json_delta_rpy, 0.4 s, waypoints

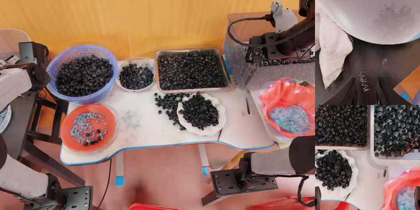R 272 -348 297, 45 1 -89, 0 -100 -1, 98. L 380 412 123, 42 58 -70, 81 -59 -1, 22. Camera -110 5 708, 52 -6 -85, -11 -99 1

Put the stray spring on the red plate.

{"right": {"position": {"x": 0.0, "y": 0.0, "z": 0.1}}, "left": {"position": {"x": -4.9, "y": 1.2, "z": 8.5}, "rotation": {"roll": 0.0, "pitch": -1.7, "yaw": 0.0}}}
